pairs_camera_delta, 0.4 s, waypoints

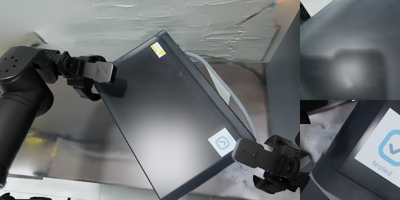R 296 160 641, 6 13 99, 38 -92 10, 83. L -150 -59 785, 31 13 94, -18 98 -7, 84. Camera 883, -18 -34 -92

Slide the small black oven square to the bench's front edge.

R: position x=-25 y=-33 z=-2 rotation rx=+2.6 ry=-1.2 rz=+2.5 grip=-1 | L: position x=-1 y=+4 z=-1 rotation rx=-0.1 ry=-0.4 rz=+0.9 grip=-2
